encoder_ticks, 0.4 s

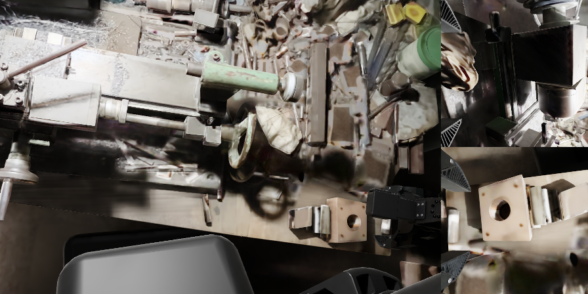R joints 23 -155 60 -132 -44 -16 2, 148 -502 72, -2 -4 -100, 97 -25 -1, 80. L joints 43 29 84 -149 40 67 -62, 259 436 240, 74 -32 -59, -39 -92 1, 108. Camera 160 1 858, 18 -19 -97, -4 -98 18
2309,288,2729,551,1544,1864,2068,80,2539,2375,3006,352,2506,2816,1337,108

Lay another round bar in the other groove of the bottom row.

2295,446,2756,690,1574,1888,2113,80,2539,2375,3006,352,2506,2816,1337,108
